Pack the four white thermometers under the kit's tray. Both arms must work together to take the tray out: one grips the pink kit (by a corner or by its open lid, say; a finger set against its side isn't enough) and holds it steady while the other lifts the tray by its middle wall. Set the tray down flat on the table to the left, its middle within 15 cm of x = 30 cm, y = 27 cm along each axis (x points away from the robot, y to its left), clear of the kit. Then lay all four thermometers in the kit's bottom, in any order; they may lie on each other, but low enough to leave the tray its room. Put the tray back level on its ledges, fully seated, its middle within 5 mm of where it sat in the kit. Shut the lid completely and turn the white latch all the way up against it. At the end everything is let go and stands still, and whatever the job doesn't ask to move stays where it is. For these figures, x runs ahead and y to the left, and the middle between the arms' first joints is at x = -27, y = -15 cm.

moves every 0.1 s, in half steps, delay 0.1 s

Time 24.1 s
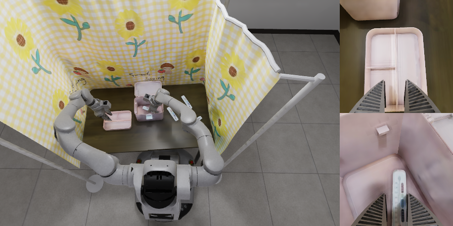C563 R460854440469594515540499592040e530752358 L389838415523597502506500400040e379712342

R503402501
R504392503502500499507
R502390504503500501507
R498390505503500501506
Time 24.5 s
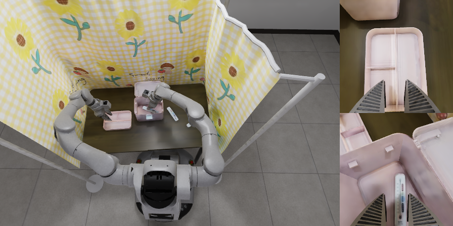C563 R461837438469594514540500592045e537743363 L389838415523597502506500400040e379712342

R503394505
R498430505
R497468508
R496488506
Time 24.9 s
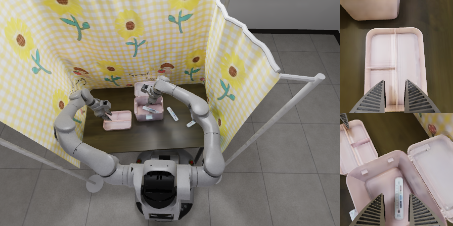C563 R461823438469594514540499591049e540734365 L389838415523597502506500400040e379712342

R496488506
R495488504
R494488505
R498492505
R500496504
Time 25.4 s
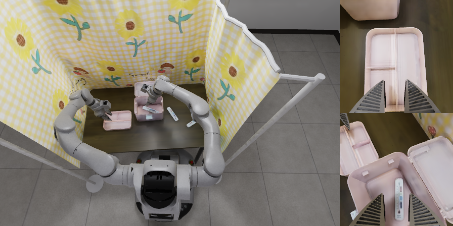C563 R461822438469594515540499592049e540734365 L389838415523597502506500400040e379712342

hold
hold
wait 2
R524488500496506500500
R548478499488510499500
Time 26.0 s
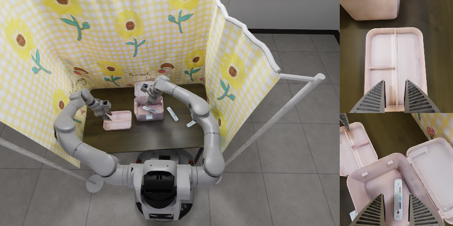C563 R462821438469594515541499591049e541734365 L389838415523597502506500400040e379712342

R562472499486512498500
R565474502486514498500
R569480500486516498500
R571484500487516495500
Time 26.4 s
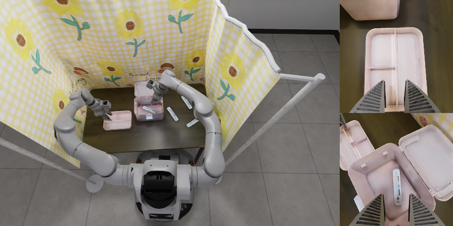C563 R473816438470595508548508587049e544730366 L389838415523597502506500400040e379712342

R572490497487518495500
R570494498488520497500
R572508497489520496500
R569516496491522495500e527492500
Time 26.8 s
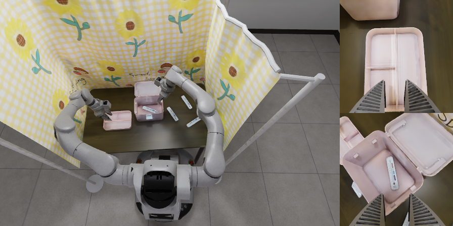C563 R486814437474596503559514579049e547728367 L389838415523597502506500400040e379712342

R564530494493524495500e526500499
R564534498496524491500
R553548495497522490500
R540558490498522492500
